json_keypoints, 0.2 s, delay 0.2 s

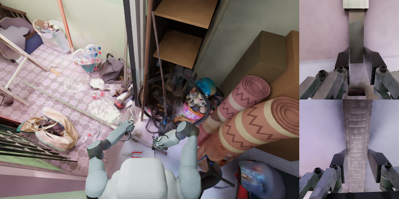R 359 -77 24, 12 22 -97, -88 47 0, 32. L 497 185 25, 8 15 -99, 88 -47 0, 19. Camera 26 -12 1563, 49 -3 -87, -2 -100 2
{"right": {"points": [344.6, -103.7, 140.2, 381.8, -88.8, 24.2, 336.1, -64.7, 24.1]}, "left": {"points": [488.3, 166.9, 143.5, 514.6, 175.3, 25.1, 480.1, 193.8, 25.2]}}

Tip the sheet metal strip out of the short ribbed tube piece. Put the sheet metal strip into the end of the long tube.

{"right": {"points": [357.2, -78.2, 138.8, 391.6, -62.8, 22.6, 350.7, -41.6, 22.4]}, "left": {"points": [506.3, 199.0, 139.5, 530.5, 208.8, 21.2, 500.8, 224.5, 21.2]}}
